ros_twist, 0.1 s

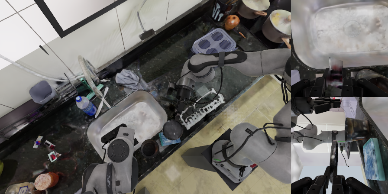R 299 -196 124, -56 82 -3, 2 -3 -100, 10. L 339 100 116, 7 -1 -100, -6 -100 1, 27. Camera 254 44 1027, 25 -19 -95, -61 -80 0

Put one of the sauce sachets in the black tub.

right_twist: {linear: {x: 0.000, y: 0.000, z: 0.000}, angular: {x: 0.00, y: 0.00, z: 0.00}}
right_gripper: {position: 0.000}
left_twist: {linear: {x: -0.078, y: -0.107, z: 0.014}, angular: {x: -0.01, y: 0.07, z: 0.00}}
left_gripper: {position: 0.000}
